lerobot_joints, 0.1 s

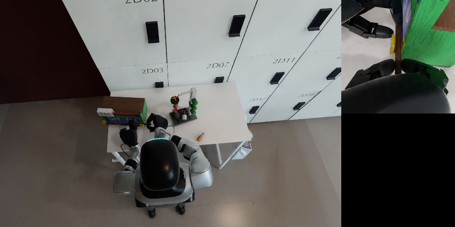R joints -47 -4 60 29 27 40 -47, 350 80 47, 18 72 -67, 98 -10 16, 8, tips -13 78 124, -13 95 122, -50 44 58. L joints -11 14 -29 29 44 23 71, 349 159 57, 87 -8 -50, 50 6 86, 17, tips 8 71 122, 9 94 127, 46 41 54. Camera -126 -34 1085, 46 -1 -89, -7 -100 -2
{"right_j1.pos": -47.2, "right_j2.pos": -4.0, "right_j3.pos": 60.2, "right_j4.pos": 28.9, "right_j5.pos": 26.7, "right_j6.pos": 40.1, "right_j7.pos": -47.1, "right_grip.pos": 9, "right_thumb_x.pos": -13.5, "right_thumb_y.pos": 77.9, "right_thumb_z.pos": 123.8, "right_index_x.pos": -13.3, "right_index_y.pos": 94.5, "right_index_z.pos": 121.9, "right_middle_x.pos": -50.2, "right_middle_y.pos": 44.1, "right_middle_z.pos": 58.4, "left_j1.pos": -11.2, "left_j2.pos": 13.9, "left_j3.pos": -29.2, "left_j4.pos": 28.8, "left_j5.pos": 44.1, "left_j6.pos": 23.1, "left_j7.pos": 71.4, "left_grip.pos": 18, "left_thumb_x.pos": 7.7, "left_thumb_y.pos": 70.8, "left_thumb_z.pos": 122.0, "left_index_x.pos": 9.3, "left_index_y.pos": 94.2, "left_index_z.pos": 127.3, "left_middle_x.pos": 46.0, "left_middle_y.pos": 40.6, "left_middle_z.pos": 54.3}

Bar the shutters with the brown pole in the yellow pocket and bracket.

{"right_j1.pos": -47.2, "right_j2.pos": -4.0, "right_j3.pos": 60.2, "right_j4.pos": 28.9, "right_j5.pos": 26.7, "right_j6.pos": 40.1, "right_j7.pos": -47.1, "right_grip.pos": 0, "right_thumb_x.pos": -13.5, "right_thumb_y.pos": 77.9, "right_thumb_z.pos": 123.8, "right_index_x.pos": -13.4, "right_index_y.pos": 94.8, "right_index_z.pos": 122.0, "right_middle_x.pos": -50.2, "right_middle_y.pos": 44.1, "right_middle_z.pos": 58.4, "left_j1.pos": -10.4, "left_j2.pos": 19.0, "left_j3.pos": -28.3, "left_j4.pos": 28.2, "left_j5.pos": 43.1, "left_j6.pos": 19.5, "left_j7.pos": 70.5, "left_grip.pos": 24, "left_thumb_x.pos": 7.5, "left_thumb_y.pos": 71.4, "left_thumb_z.pos": 121.8, "left_index_x.pos": 9.1, "left_index_y.pos": 93.5, "left_index_z.pos": 127.1, "left_middle_x.pos": 46.0, "left_middle_y.pos": 40.6, "left_middle_z.pos": 54.3}
